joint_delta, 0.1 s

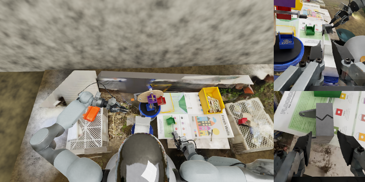R joints -24 0 -83 128 61 15 35, 238 -291 59, 62 16 -77, 26 -97 0, 39. L joints 2 -32 47 -82 -59 0 73, 406 92 248, -20 -92 -33, -97 13 22, 16. Camera 59 8 1267, 44 1 -90, -1 -100 -2

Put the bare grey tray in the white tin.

R502499502501503497499477 L500500500500500500500501
